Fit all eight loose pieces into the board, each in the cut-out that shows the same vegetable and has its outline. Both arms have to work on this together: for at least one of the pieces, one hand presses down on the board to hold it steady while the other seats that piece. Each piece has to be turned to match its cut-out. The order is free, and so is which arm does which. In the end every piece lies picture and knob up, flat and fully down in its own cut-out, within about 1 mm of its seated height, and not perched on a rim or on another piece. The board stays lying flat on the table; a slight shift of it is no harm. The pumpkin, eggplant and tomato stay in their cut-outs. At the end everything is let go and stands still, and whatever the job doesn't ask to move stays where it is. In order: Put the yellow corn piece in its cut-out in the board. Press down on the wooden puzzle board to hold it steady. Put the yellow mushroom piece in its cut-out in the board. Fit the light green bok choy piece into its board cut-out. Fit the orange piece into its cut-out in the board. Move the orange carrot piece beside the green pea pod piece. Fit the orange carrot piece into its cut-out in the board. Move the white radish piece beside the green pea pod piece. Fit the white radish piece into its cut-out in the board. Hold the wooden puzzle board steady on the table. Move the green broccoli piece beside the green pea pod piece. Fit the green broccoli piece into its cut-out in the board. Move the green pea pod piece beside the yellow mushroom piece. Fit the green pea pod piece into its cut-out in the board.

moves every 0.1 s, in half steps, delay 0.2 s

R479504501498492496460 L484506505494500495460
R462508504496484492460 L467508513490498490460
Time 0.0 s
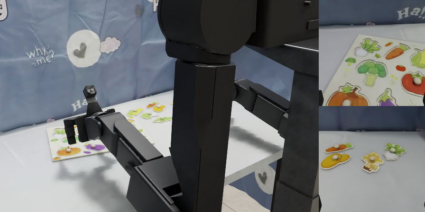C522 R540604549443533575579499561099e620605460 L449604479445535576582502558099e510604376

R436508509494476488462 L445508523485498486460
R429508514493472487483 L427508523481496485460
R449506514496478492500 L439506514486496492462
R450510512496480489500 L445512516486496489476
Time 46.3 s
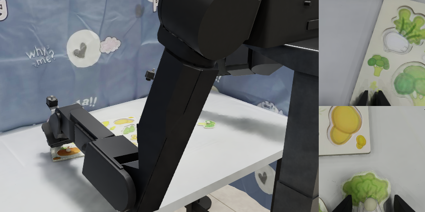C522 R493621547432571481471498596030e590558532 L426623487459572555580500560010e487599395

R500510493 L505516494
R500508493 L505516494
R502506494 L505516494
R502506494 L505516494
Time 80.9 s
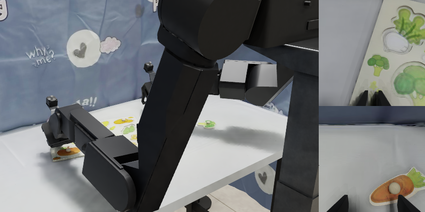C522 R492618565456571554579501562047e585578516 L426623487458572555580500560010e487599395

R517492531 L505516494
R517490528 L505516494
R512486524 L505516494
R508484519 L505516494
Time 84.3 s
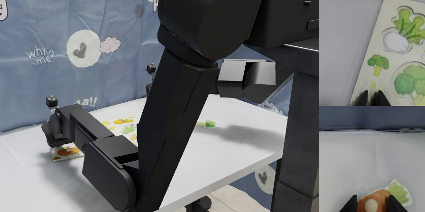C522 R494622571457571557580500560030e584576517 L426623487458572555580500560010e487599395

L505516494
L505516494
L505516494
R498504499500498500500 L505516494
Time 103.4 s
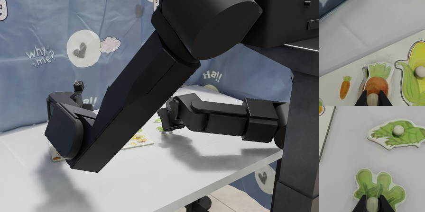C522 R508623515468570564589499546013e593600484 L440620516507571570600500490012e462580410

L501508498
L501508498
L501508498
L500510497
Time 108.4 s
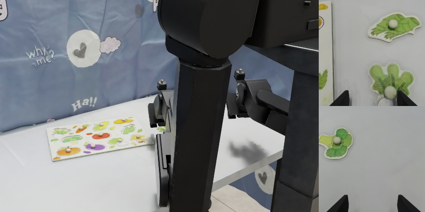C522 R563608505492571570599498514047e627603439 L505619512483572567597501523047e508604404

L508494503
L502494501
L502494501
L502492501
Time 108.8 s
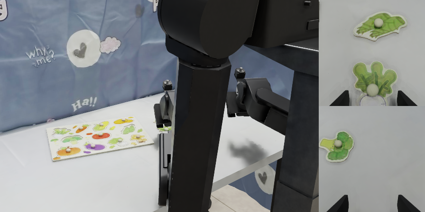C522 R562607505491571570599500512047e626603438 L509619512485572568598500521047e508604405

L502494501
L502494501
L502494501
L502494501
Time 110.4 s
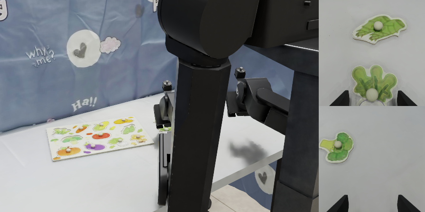C522 R562607506491570570599500513047e626603438 L509620514486571569597497522047e508604405

L492522501498500503484
L494520498496500502491
L494516498
L494514498
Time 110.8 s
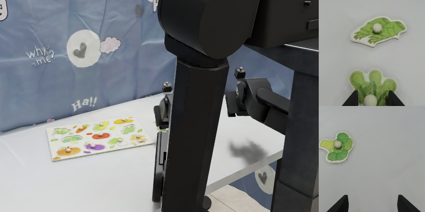C522 R562607506491570570599500513047e626603438 L509621515485570570598499521030e506604406

L494514498
L494512498
L494512498
L496508499
L497504500
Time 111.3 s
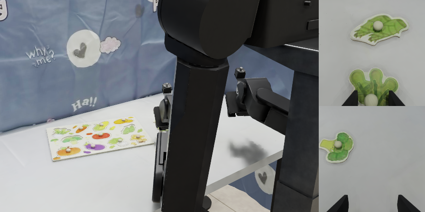C522 R562607506491570570599500513047e626603438 L508622515485571569598500521030e506604406

hold
hold
hold
L500500500500500500478
L500500500500500500478
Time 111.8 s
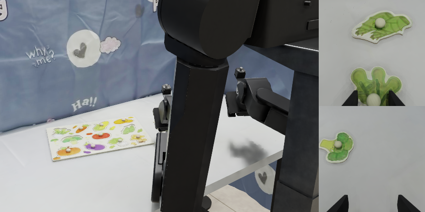C522 R562607506491570570599500513047e626603438 L508623515485571569598500521030e505604406

L500500500500500500488
hold
hold
hold
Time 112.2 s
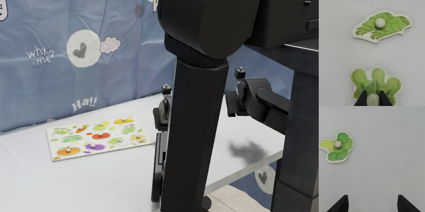C522 R562607506491570570599500513047e626603438 L508623515485571569598500521013e505604406

R476502502500492500463 L500476507506500499490
R452504504500484500463 L499454512512500501490
R431504508500478500476 L478448509512502501504
R417504513503476500500 L461448505507504500500
R416504514503476500500 L441454498503502502500
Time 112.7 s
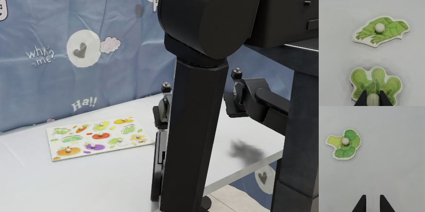C522 R556608505485571568598500521007e624603440 L508619516486569571598499520013e503603407

R417508510501474498500 L428464498503502502490e441482495
R416506511503474500500 L427474500504504501490e439482491
R416506511503474500500 L417484497502504504504
R447504510504484498500 L444490498
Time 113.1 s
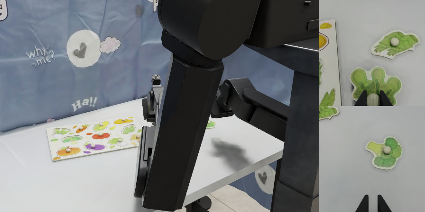C522 R541609507473571565593501537008e617605448 L497614516490569572599499515013e495601406

R449504511504484498500 L446496499500500503500
R436508509501478498500 L443500499500504500490
R416504514504474498500 L414498495499502502490
R446500514504484498500 L431498495499498502504
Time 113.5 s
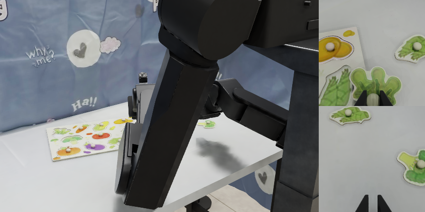C522 R529610507465572560587501550008e612606454 L488613516493569572599499511013e486597405

R450506510502484497500 L441498498499500502500
R436508509501478498500 L446500499
R419506517504476498500 L420498497499502502490
R448500518506486499500 L434498495
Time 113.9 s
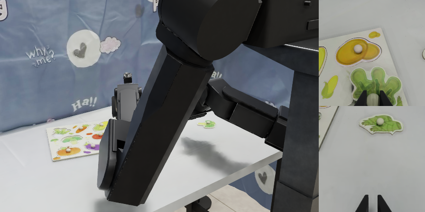C522 R517611507456572554579502561008e607606461 L477613515495569572600499508013e478594403

R450506510504484498500 L438500496499500502504
R435510503501478498500e467490553 L444502498500504500500
R420508512502476497500e453484568 L416502494498502503500
R447498520507484498500 L434498495499498502490
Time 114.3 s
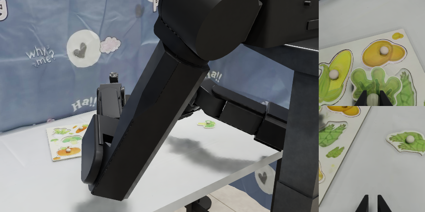C522 R506613508449571548571503571008e601605468 L466613515497570572600499504013e471590403

R452508516505486496500 L440500497499498502490
R441518508502478497500 L443502499498504499504
R428518515504476495500 L418502495497504500500
R449516521505488496500 L405498493
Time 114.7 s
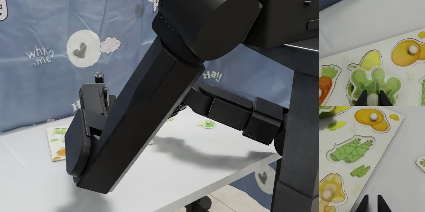C522 R493614509442571540558501581008e594603477 L453613515500570571600500501013e464583403

R472530511502496497500 L410504492497500500490
R484538501e493494515 L422506493498504499490
R494530501e498494519 L426510491497502500504
R499514504504496495500 L434516487
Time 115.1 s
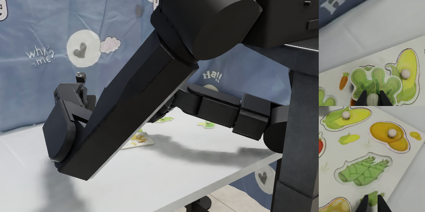C522 R487617511440570538555502583008e590601480 L439613514502570571600500497013e458577404

R501498516 L453522489496502499500
R501498518 L466522489496502499490
R499498514 L468514493
R499498512 L479510494497500500504
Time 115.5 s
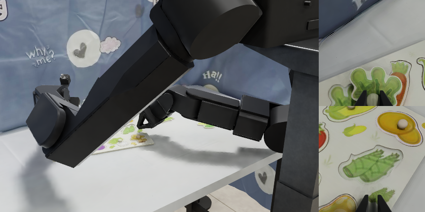C522 R486619509440571538554501584008e590601481 L430615513503571571600500495013e453572406

R500500510 L488512493
R502502504 L492514494
L492518491
Re502496514 L492516491499500502490
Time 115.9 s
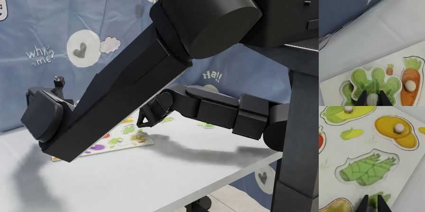C522 R486619511441571538554500584008e590600483 L427616512504571570600499495013e452570407

Re501494516 L492514491
R499498504 L492514491500500500504
L494510495
L497506498
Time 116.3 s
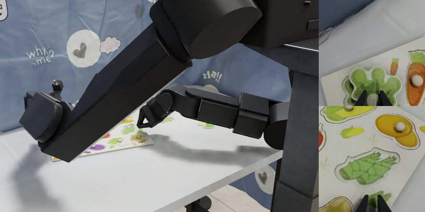C522 R486619511441571538554499584008e590600484 L425619511504571571600499495013e452570407

L500502500499500502490
hold
L502500501499502502504
hold
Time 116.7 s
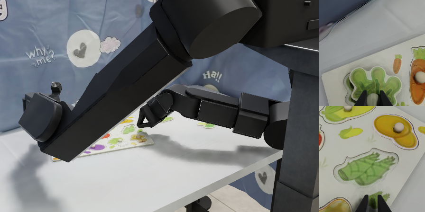C522 R486619511441571539554499584008e590600484 L425619510504571570600499496013e452570407

hold
L502500501500500500490
hold
L502500501500500500504
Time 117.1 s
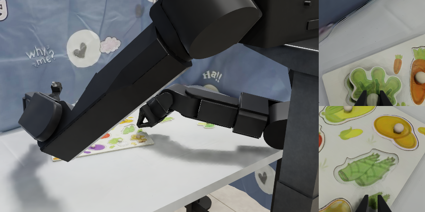C522 R486619511440571538554499584008e590600484 L425619510503571570600500495013e452570407

hold
R504512498500500497500
R508520496498500496500 L502500501500500500490
R508520496
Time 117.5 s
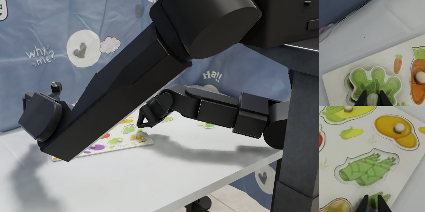C522 R486619511441571538554499584008e590600484 L425619510503571570600500495013e452570407

R508518496 L502500501501500498504
R509518494498500496500
R512522494496500495500 L497504498
R513524493496500495500 L494508495
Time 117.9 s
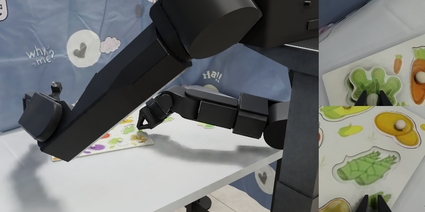C522 R486621511441571538554499584008e590600484 L425619510503571570600500495013e452570407

R515524494496500495500 L489510494500498500490
R513520493 L489508494
R512518494 L492506497499500502504
R510516493 L494506495
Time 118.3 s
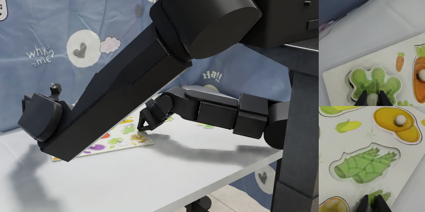C522 R487622511442572538554499584008e590600485 L424621510503571570600500496013e452570407

R510516493 L495506494
R510514493 L494504495500500500490
R510514493e506500505 L495506494
R509512494e506498505 L493506492497498500504
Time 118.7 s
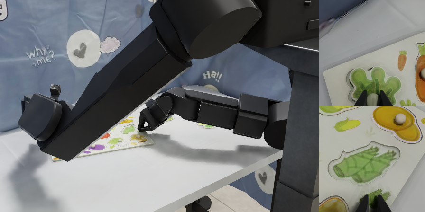C522 R487622511442572538554499584008e590600485 L424621510503571571600500495013e452570407

R508512493 L495506494
R507512498 L495504496
R507512498 L496504495500500500490
R507512498 L496504495
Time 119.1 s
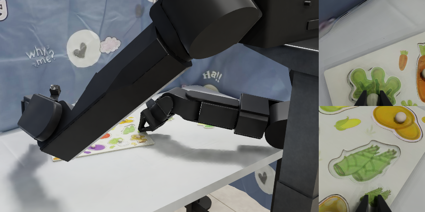C522 R487622511442572538554500584009e591600485 L424621509503571571600500495013e452570407

R507512498 L495506494498500499504
R507512498 L495506494
R507512498 L495504494
R507512498 L496504495
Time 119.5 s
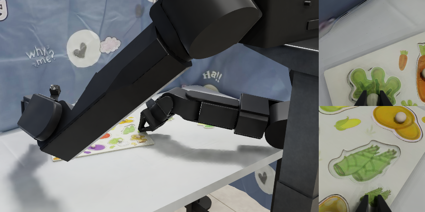C522 R487622511442572538554500584009e591600485 L423621509504571571600500495013e451569407

R507512498 L498504496500500500490
R507512498 L498502496
R507512498 L500502497499500502504
R507512498
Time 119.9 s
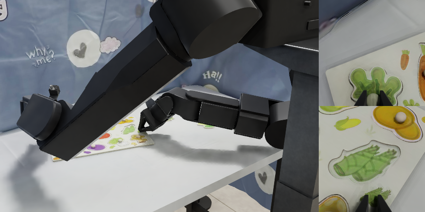C522 R487622511442572538554500584009e591600485 L423622509503570571600500495013e451569407

R507512498
R507512498 L500496503
R507512498 L500496503502500501490
R507512498
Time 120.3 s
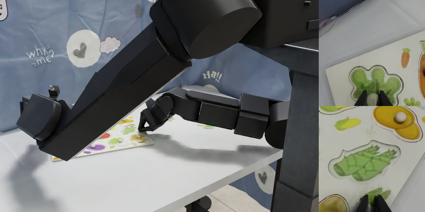C522 R487622511442572537554500584009e591600485 L423622509503571571600500495013e451569407

R507512498 L501502498500500500504
R507512498 L502506497
R507512498 L502506497
R507512498 L502504497498500499490
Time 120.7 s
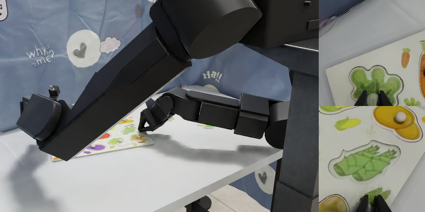C522 R487622511442572537554500584009e591600485 L423622509503571570600500495013e451569407

R507512498 L502506497
R507512498 L501504498500500500504
R507512498 L501504498
R507512498 L502504497
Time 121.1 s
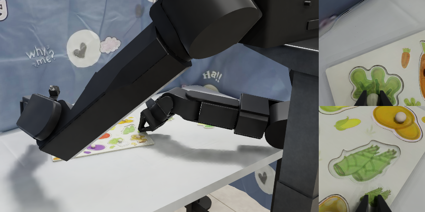C522 R487622511442572537554500584009e591600485 L423622509503571570600500495013e451569407

R507512498 L502506497
R507512498 L501504498498500499490
R507512498 L501504498
R507512498 L503502500500500500504
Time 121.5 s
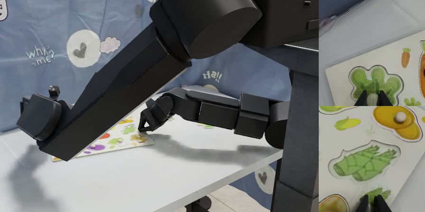C522 R487622511442572537554500584009e591600485 L423622509503571570600500495013e451569407

R500500500501500498500 L502498501500500500514
R493488502502500501500 L500496503500500500507
R489466504505500506500 L499486504504500501506
R484444508507500513500 L497476508506500502500
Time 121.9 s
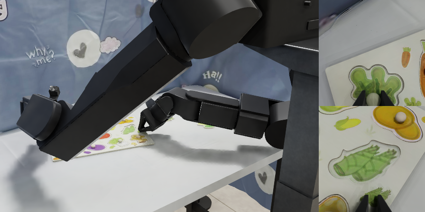C522 R487622511442573537554500584009e591600485 L423622508503571570600500495021e451569407

R510436513507514510539 L496462512508500506506
R540438520505528506539 L492446517511500506506
R555456514501530508525 L497446508509486504526
R566478513500532507506 L495456496504472501523
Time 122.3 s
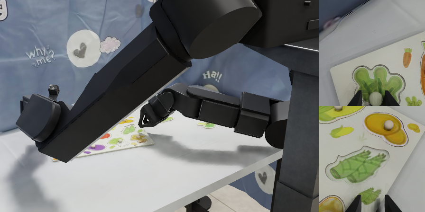C522 R491616513445571545562498579042e592600484 L422619509501570572600503496025e452570405

R547486511499522504500 L514470498507484498514
R545484514501522506500 L517472501507482498500
R556480522504530505500 L505464496506472499500
R545488514501522506500 L518466506508484499500
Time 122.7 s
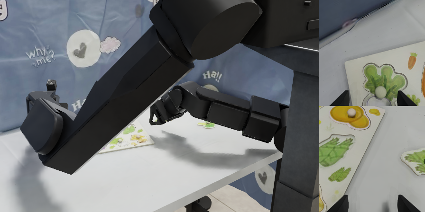C522 R502615515453570554575498567047e597602479 L419616505486571569599504516047e454574400

R546490512499522504500 L519470505506484499500
R560484520501530506500 L510468500504472498500
R545484517501522506500 L521472509507482498500
R547492511500522503500 L529476512507484498500
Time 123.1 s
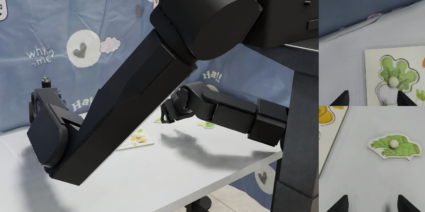C522 R514616517465571561586499551047e601604474 L418612500472571564593504536047e458579396

R561486522504530505500 L516474499505474496500
R546488515501524506500 L521476506508484496500
R549492512500524503500 L521478506507482498500
R555488520502528504500 L513478500504472498500
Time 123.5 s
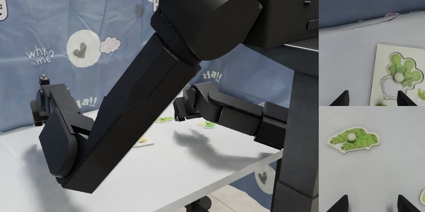C522 R524617519474571565592499538047e604605470 L419610498464571560587503549047e462583396

R546492515501522506500 L521480509505484496500
R538494509502520504500 L524484505508496496500
R536492512502522504500 L513484493506498499500
R534496511499520504500 L508490486
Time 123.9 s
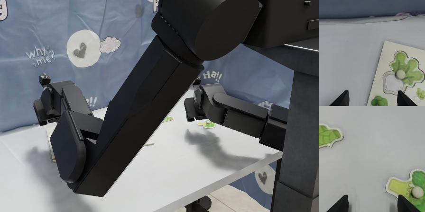C522 R534617522484571569597498524047e607605467 L420609496456572554580503560047e466586396

R525496507499516504500 L508488493
R516494505502512504500 L501484496
R512494504502506504500 L497484498
R510494503 L499486502
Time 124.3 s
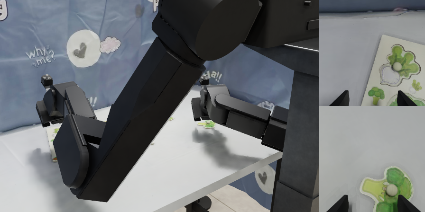C522 R540618524491571570599498514047e609606465 L422609493457572555580502561047e467587394

R514496505 L500488503
R515494507502504504500 L500490503
R518494509502504504500 L499490504
R517494511502504504500 L499490504
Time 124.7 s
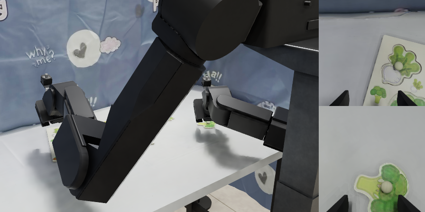C522 R542619523492571569599498514047e610606464 L422608493457571555580502561047e467587394

R513490510 L499490504
R505488506 L499492504
R502488504 L499494504
R502488504 L499496504
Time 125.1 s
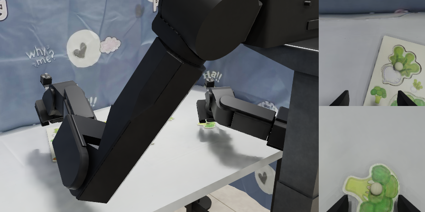C522 R544620524492571569599498514047e612605464 L421608493456571555579501561047e467587394

R500490503 L500496503
R502490504
R500492503
R499494502
hold
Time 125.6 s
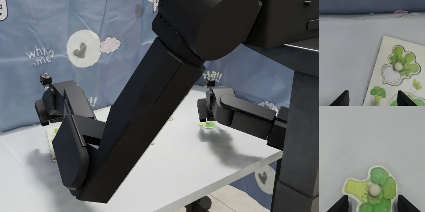C522 R544619525492571570599499513047e612605464 L421608493457571555579501561047e467587394

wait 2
R499502512
R498504519
R497502523
R499500522
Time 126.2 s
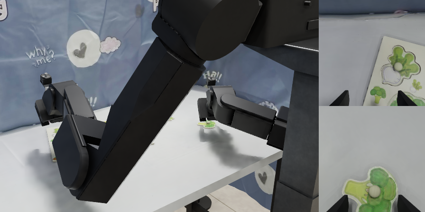C522 R544619525491571569599501512047e612605464 L421608493457571555579501561047e467587394

R498504519
R498510516
R497514513
R499512512501500498484
